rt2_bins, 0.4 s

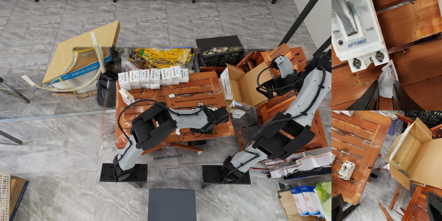R 314 -370 264, 50 30 -81, 51 -86 0, 98. L 223 -123 15, 30 -4 -95, -15 -99 -1, 18. Camera -136 36 883, 46 1 -89, 2 -100 0

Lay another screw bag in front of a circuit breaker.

0 128 128 128 128 128 128 0 130 130 130 128 128 128 171
